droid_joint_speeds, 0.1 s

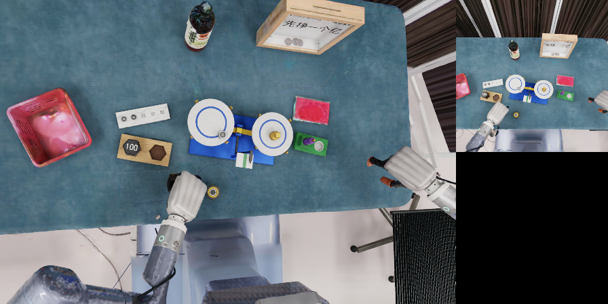R joints 49 -55 -39 -76 -98 82 17, 324 -376 150, -18 18 -97, 72 70 0, 49, tips -15 90 129, -26 136 140, -29 76 89, -43 78 74, -58 79 61. L joints -41 -88 10 -119 52 80 77, 291 162 63, 1 0 -100, 78 -62 0, 47, tips 8 89 127, 26 129 145, 23 80 76, 40 82 68, 57 81 60. Camera 350 246 894, 5 -25 -97, -3 -97 25

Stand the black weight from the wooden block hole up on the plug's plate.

[0.00, 0.00, 0.00, 0.00, 0.00, 0.00, 0.00, 0.49, 0.000, 0.000, 0.000, 0.000, 0.000, 0.000, 0.000, 0.000, 0.000, 0.000, 0.000, 0.000, 0.000, 0.000, 0.000, -0.05, -0.03, -0.13, -0.15, -0.32, 0.21, 0.42, 0.49, 0.000, 0.000, 0.000, 0.000, 0.000, 0.000, 0.000, 0.000, 0.000, 0.000, 0.000, 0.000, 0.000, 0.000, 0.000]
